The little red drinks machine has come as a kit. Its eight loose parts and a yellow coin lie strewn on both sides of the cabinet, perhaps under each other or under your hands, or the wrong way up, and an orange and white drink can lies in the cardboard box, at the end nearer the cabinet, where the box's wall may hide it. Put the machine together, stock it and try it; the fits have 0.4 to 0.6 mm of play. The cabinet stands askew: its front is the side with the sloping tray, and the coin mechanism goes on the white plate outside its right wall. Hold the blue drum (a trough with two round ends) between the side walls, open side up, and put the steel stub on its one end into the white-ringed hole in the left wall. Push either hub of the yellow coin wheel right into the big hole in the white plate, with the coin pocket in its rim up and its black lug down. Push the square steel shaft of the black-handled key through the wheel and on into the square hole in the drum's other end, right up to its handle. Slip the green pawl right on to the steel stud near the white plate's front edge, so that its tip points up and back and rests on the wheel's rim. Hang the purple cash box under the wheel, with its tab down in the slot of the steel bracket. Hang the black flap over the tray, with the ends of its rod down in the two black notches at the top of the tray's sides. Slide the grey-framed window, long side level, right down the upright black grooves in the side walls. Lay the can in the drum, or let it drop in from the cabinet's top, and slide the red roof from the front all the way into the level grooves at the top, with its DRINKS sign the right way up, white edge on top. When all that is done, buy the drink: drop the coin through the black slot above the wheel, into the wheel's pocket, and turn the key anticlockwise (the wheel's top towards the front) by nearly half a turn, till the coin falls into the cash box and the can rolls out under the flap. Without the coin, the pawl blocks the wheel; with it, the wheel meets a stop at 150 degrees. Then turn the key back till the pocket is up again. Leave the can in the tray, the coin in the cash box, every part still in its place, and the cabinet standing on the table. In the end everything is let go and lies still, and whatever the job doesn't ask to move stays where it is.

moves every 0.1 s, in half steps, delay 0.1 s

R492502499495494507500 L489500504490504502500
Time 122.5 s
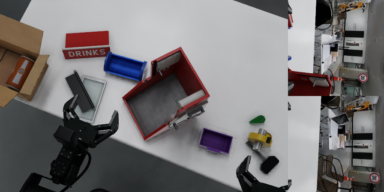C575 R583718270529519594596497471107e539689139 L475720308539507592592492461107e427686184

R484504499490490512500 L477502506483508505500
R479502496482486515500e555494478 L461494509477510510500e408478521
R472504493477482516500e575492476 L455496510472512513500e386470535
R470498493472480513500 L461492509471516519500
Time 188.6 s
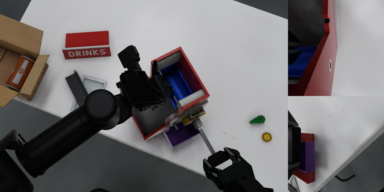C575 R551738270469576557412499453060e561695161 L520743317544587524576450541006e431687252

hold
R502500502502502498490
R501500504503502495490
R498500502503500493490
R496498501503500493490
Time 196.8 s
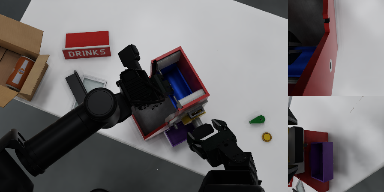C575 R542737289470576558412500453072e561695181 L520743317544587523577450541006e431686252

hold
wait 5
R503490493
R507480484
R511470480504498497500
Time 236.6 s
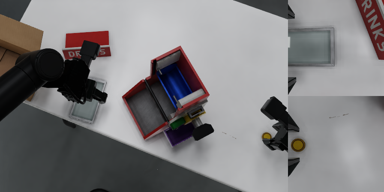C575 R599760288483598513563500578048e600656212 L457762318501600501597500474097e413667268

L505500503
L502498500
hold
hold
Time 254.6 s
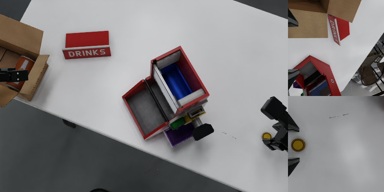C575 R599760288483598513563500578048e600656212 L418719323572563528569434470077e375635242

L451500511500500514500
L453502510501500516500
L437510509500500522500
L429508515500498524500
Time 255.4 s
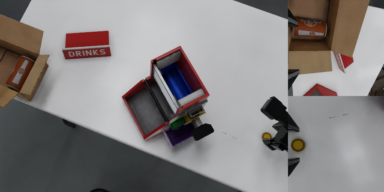C575 R599760288483598513563500578048e600656212 L397722327554579528583454470077e375632245

L470510505500502514500
L476508504500502512500
L484506503499502508500
L488508502501502508500
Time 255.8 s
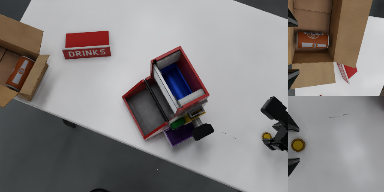C575 R599760288483598513563500578048e600656212 L393724328548583527586460469077e376631246

L491512504502504510500
L492514503502504510500
L492514503502506510500
L492514501502504510500
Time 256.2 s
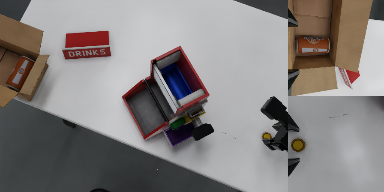C575 R599760288483598513563500578048e600656212 L391726329543586527588467465077e376631247

L494508501501502506500
hold
hold
hold
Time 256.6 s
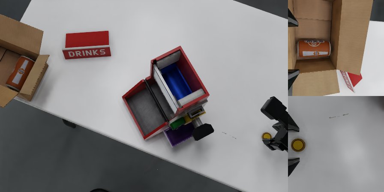C575 R599760288483598513563500578048e600656212 L390727329541587527588469465077e377630249

hold
L511522506
L523544512
L524560510
L520566509497504505500
L519570505495506507500
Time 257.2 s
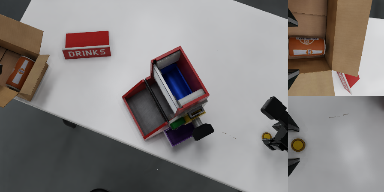C575 R599760288483598513563500578048e600656212 L396736334543585530588468465077e383628260

L520574500493506507500
L525572502494504503500
L528570507
L528570507
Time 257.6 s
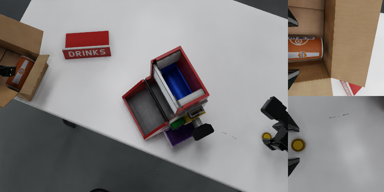C575 R599760288483598513563500578048e600656212 L401748336542586528588469464077e395633273

L528570509
L526562508
L523554506
L515536503
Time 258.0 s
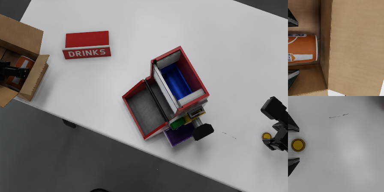C575 R599760288483598513563500578048e600656212 L405759339542587527588469464077e404643277

L510522500
L502508500500500500486
L502502500500500500486
L500500502500500500489
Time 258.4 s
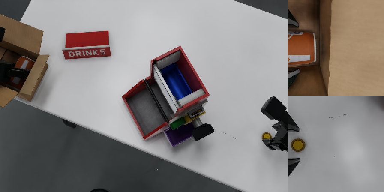C575 R599760288483598513563500578048e600656212 L407763339542587526588469463069e407648277

hold
hold
hold
hold
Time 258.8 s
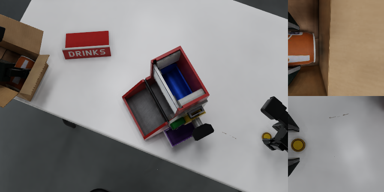C575 R599760288483598513563500578048e600656212 L407762339542587526588469463063e407648277

L500500500500500500485
L500500500500500500485
L500500500500500500489
L500500500500500500490
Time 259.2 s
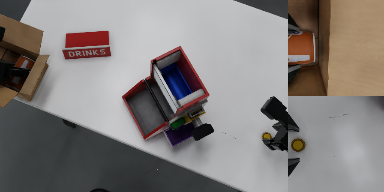C575 R599760288483598513563500578048e600656212 L407762339542587526588469463058e407647278

L500500500500500500490
L500500500500500500491
L500490500
L500478500
L498452502
L497432507
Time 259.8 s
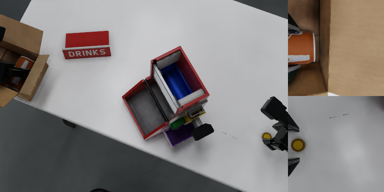C575 R599760288483598513563500578048e600656212 L407759338541588525588469463058e404642277

L498412511
L500400512
L502404512
L505414515506496497490
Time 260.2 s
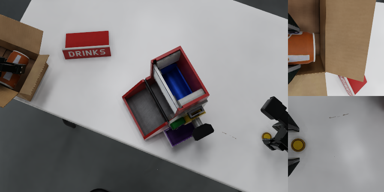C575 R599760288483598513563500578048e600656212 L406745338541588524588470463058e396630275

L504448513
L506476511
L501496504
L498500498
